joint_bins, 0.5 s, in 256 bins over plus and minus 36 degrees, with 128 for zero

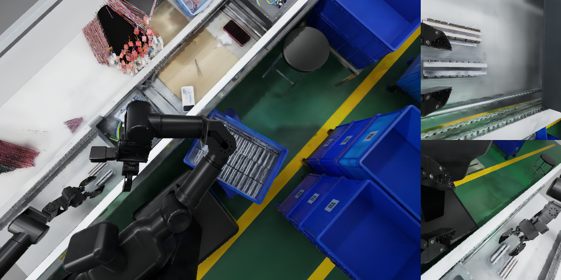R joints 56 -106 -92 -122 -152 82 -4, 212 -117 971, -18 67 -72, 77 -36 -53, 36. L joints 56 125 31 -125 68 11 -18, 349 96 687, 5 -63 -77, -99 -10 1, 28. Camera 70 -437 1828, 7 -6 -100, -63 -77 0

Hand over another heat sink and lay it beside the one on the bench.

128 128 128 128 128 128 128 114 138 131 128 134 124 122 132 0
